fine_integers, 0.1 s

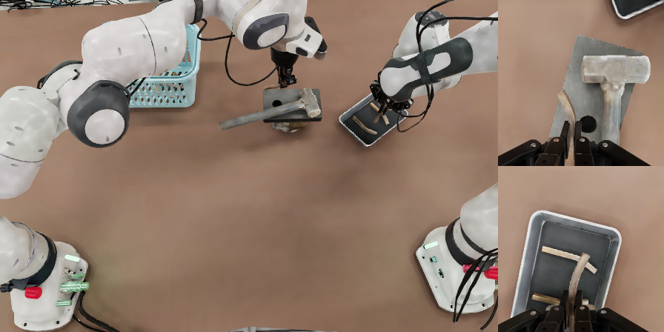R 423 -417 82, 0 0 -100, -64 -77 0, 9. L 473 -111 163, 2 -4 -100, -97 -25 -1, 9. Camera -245 9 1071, 45 -1 -89, -4 -100 -1
42335,-41693,8164,-29561,10632,-6,906,47302,-11064,16270,24622,-19158,664,933

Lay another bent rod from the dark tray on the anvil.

42676,-39619,9899,-29492,10835,-2,0,47610,-9684,17124,24631,-19158,684,3
